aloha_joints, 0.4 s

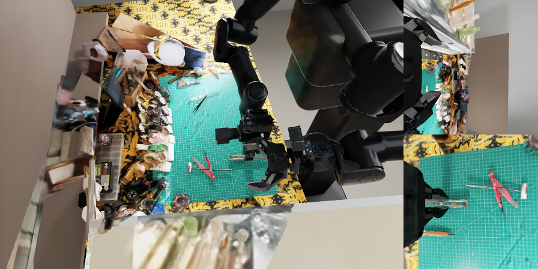R joints -29 -15 94 -99 -118 -7 -84, 166 66 29, 1 -1 -100, -12 -99 1, 19. L joints 70 13 7 -151 10 4 -2, 261 228 290, 96 -15 -24, -16 -99 -1, 107. Camera 430 585 1040, -9 -53 -84, -98 18 0
[1.222, 0.218, 0.125, -2.633, 0.168, 0.065, -0.032, 1.00, -0.514, -0.255, 1.643, -1.731, -2.051, -0.123, -1.461, 0.18]

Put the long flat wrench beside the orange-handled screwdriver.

[1.222, 0.218, 0.125, -2.633, 0.168, 0.065, -0.032, 1.00, -0.545, -0.240, 1.697, -1.715, -2.081, -0.164, -1.433, 0.00]
